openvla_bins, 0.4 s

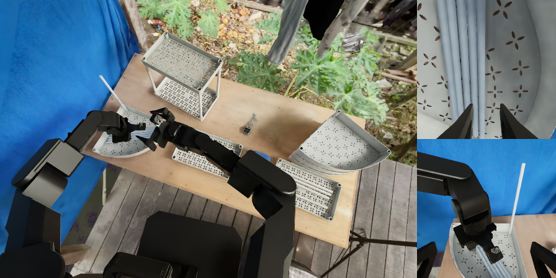R -220 -49 824, -89 -29 35, 40 -86 30, 98. L -355 -10 1029, 3 31 95, 15 94 -31, 27. Camera 1026, -1 -34 -94

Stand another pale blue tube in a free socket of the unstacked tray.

128 128 128 128 128 128 254 129 132 139 126 127 131 69
